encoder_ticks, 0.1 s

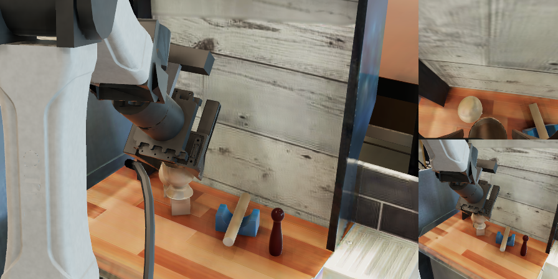R joints 26 105 56 4 13 13, 403 164 74, 71 10 -69, 13 -99 0, 67. Camera -209 -288 531, 74 48 -47, 54 -84 0
2342,3247,2687,2090,2194,2196,67

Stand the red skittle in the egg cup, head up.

2342,3242,2691,2085,2195,2197,64
